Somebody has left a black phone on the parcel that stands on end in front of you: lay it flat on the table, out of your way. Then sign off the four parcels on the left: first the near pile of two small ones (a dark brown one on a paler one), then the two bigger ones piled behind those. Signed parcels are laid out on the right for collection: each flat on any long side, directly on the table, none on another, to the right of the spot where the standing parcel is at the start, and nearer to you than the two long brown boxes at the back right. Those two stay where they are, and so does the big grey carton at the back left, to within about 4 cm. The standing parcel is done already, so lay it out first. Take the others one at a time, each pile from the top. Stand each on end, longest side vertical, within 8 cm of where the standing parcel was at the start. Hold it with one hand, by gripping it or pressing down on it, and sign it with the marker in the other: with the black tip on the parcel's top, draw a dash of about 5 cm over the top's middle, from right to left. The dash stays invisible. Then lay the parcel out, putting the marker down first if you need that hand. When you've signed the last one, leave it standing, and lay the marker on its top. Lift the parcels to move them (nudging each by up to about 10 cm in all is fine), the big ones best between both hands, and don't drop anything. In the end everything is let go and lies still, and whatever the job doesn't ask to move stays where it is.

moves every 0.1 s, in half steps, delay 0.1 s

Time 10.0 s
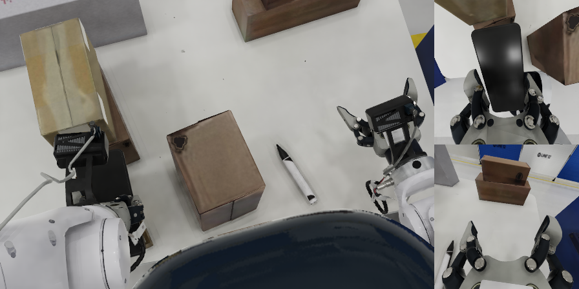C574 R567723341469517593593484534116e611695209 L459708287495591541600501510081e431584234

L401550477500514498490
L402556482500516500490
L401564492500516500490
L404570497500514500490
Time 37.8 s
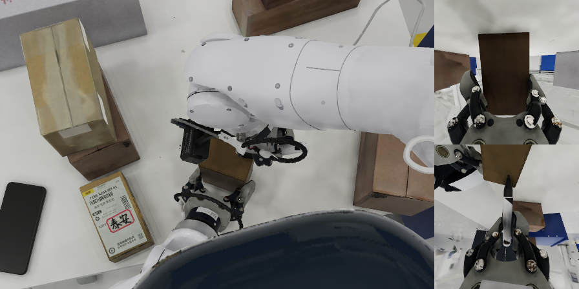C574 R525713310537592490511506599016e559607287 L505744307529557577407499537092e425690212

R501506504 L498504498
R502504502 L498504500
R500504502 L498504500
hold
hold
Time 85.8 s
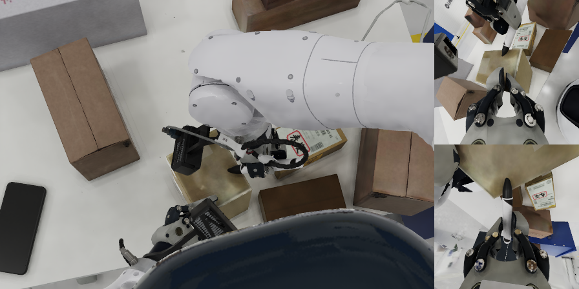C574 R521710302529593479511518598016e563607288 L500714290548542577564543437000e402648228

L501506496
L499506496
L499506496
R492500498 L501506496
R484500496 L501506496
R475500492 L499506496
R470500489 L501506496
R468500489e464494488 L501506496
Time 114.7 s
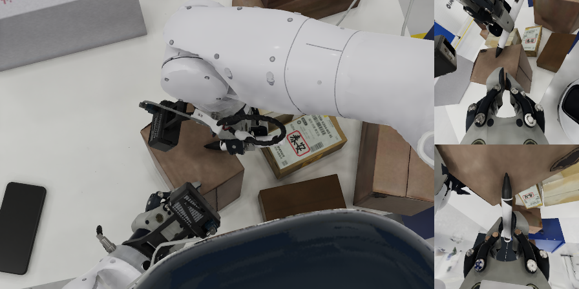C574 R513703309528594483511514598016e558608287 L494705294548542577565543437000e398664203

R467500490 L500504498
R467500490 L500504498
R470500489 L500504498
R478500489e474496486 L500504498
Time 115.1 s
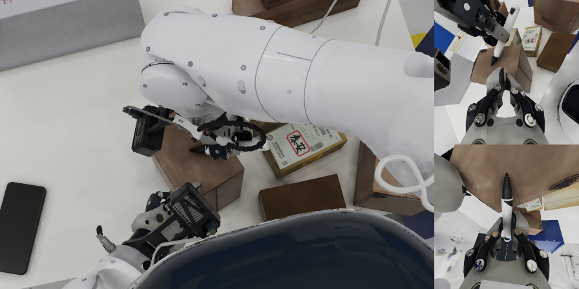C574 R507703308528594484511514598016e551607284 L494705294548542577565543437000e398664203

R482500490e474492486 L500504498
R485500494 L500504498
R487500495 L500504498
R491488494 L500504498
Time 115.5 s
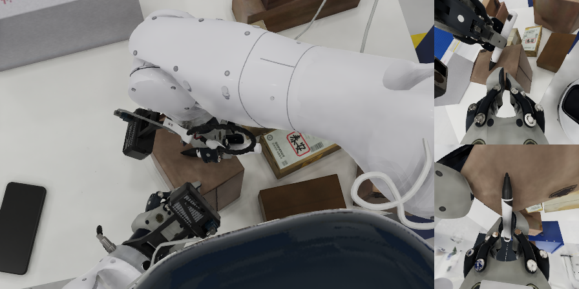C574 R505703307528594483511514598016e548606282 L494705294548542577565543437000e398664203

R493476494 L500504498
R495480497 L500506498
R495490497e494490492 L498506498
R497496495e492492492 L498506498
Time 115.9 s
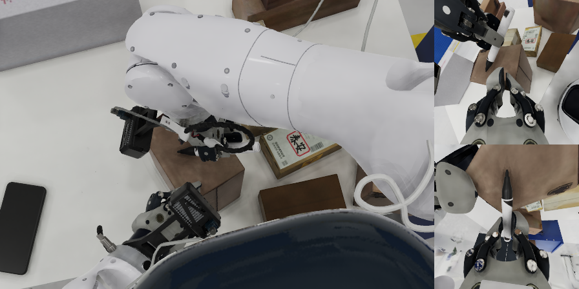C574 R504700306528594483511514598016e548605282 L494705294548542577565543437000e398664203

R496496499 L498506498
R497498497 L498506498
R495498497 L498506498
R497498497 L498506498
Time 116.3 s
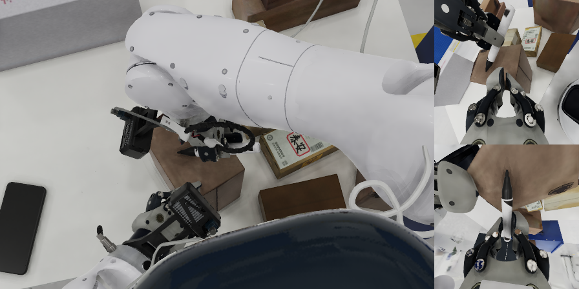C574 R504700306528594483511514598016e547604281 L494705294548542577565543437000e398664203

L498506498
L498506498
L498506498
L498506498
L498506498
L498506498
R487508503508504512490 L476488486
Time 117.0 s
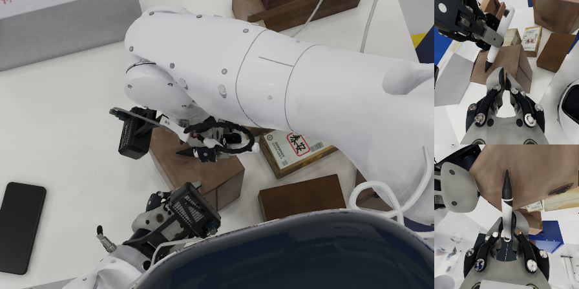C574 R504700306528595483511515598016e548604281 L494705294548542577565543437000e398663203

R476514505515508524490 L455472473
R491506504511506515490 L465476484
R493504503509504514490 L463480483
R484510507514506522490 L449486474
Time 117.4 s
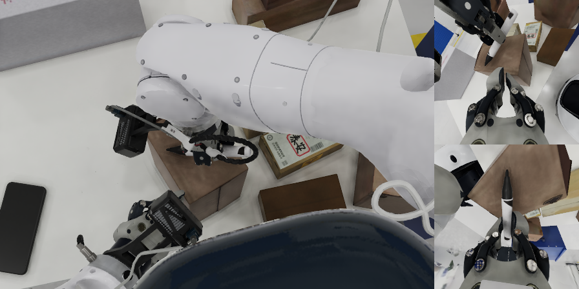C574 R500702307515598489513509599016e551600280 L487703289548543576565542436000e394657196

R489508504512506517490 L446490477
R489510504512504517490 L448490476502500500540
R485510505512506519490 L447488473502500500540
R489508502511506517490 L448492476500500502540
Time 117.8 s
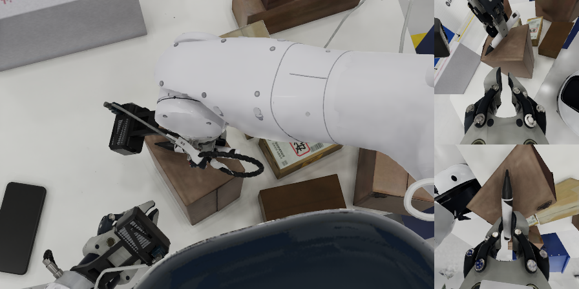C574 R496704308500600499516501599016e555596280 L477702284548543576565542436019e391648187

R496504501506502510490 L472492487502500500540
R502506500503500505490e513504507 L477492491502500500540
R499508504 L478492489502500500540
R498510500502502502490 L476492488502500500540
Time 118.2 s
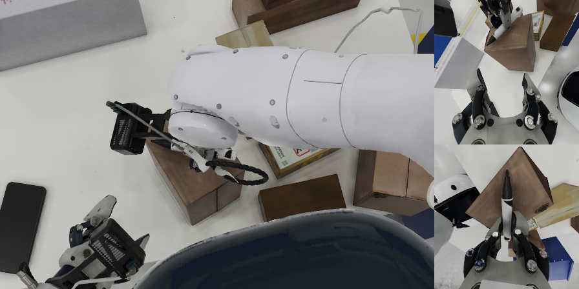C574 R495705308493600503518498598016e558595281 L470702281548543576564542436079e391642180

R498508502 L482492490502500498530
R500506500 L485494493500500498515
R500506500 L487494493
R500506502502500502490 L487492495
